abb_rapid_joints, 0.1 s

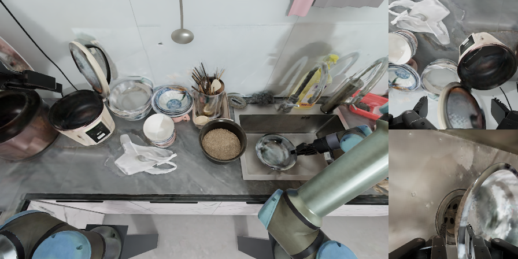R joints 39 -45 109 -125 -67 -54, 463 -539 46, 3 60 -80, 3 80 60, 28. L joints 72 -127 111 -105 -83 -16, 378 407 620, 51 -2 -86, 0 100 -3, 87. Camera 68 -4 943, 51 3 -86, 3 -100 -2
T_ROB_R: MoveAbsJ [39.2,-45.5,109.1,-125.1,-67.0,-54.0], vmax, fine, tool0;
T_ROB_R: g_MoveTo 28.4;
T_ROB_L: MoveAbsJ [71.9,-126.7,111.1,-104.7,-82.5,-15.5], vmax, fine, tool0;
T_ROB_L: g_MoveTo 87.2;

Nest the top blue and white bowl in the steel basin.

T_ROB_R: MoveAbsJ [38.7,-46.3,108.6,-123.7,-67.2,-54.4], vmax, fine, tool0;
T_ROB_R: g_MoveTo 27.6;
